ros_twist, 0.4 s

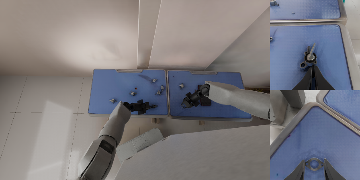R 227 -387 36, -9 52 -85, 99 16 -1, 29. L 324 -171 7, -30 -84 -45, -92 38 -9, 5. Base. Head -26 70. Camera 180 29 975, 31 -15 -94, -43 -90 0

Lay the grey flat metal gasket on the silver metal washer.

right_twist: {linear: {x: 0.034, y: 0.068, z: 0.009}, angular: {x: 0.48, y: -0.01, z: -0.54}}
right_gripper: {position: 0.026}
left_twist: {linear: {x: 0.000, y: 0.000, z: 0.000}, angular: {x: 0.00, y: 0.00, z: 0.00}}
left_gripper: {position: 0.003}
cmd_vel: {linear: {x: 0.000, y: 0.000}, angular: {z: 0.000}}
head: {pan: 0.00, tilt: 0.00}
